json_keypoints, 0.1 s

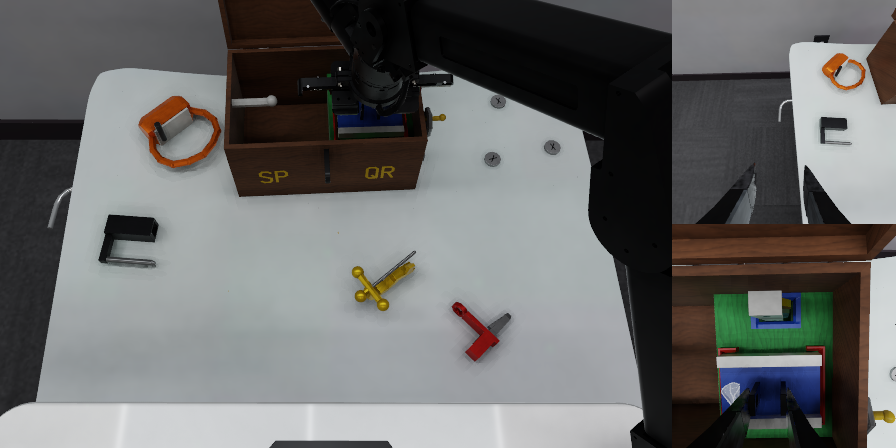R 439 -63 112, 35 0 -93, -1 -100 0, 25. L 232 373 242, 71 -4 -71, -5 -100 0, 33. Camera 5 2 691, 43 -2 -90, -5 -100 0
{"right": {"points": [395.9, -62.4, 224.4, 438.7, -40.3, 112.3, 438.4, -85.0, 112.2]}, "left": {"points": [146.8, 377.1, 326.5, 230.2, 346.2, 241.6, 232.9, 399.4, 241.7]}}

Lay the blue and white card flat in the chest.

{"right": {"points": [395.1, -62.7, 216.8, 437.2, -46.5, 104.4, 437.1, -79.9, 104.5]}, "left": {"points": [146.8, 377.1, 326.6, 230.2, 346.0, 241.8, 233.0, 399.9, 241.9]}}
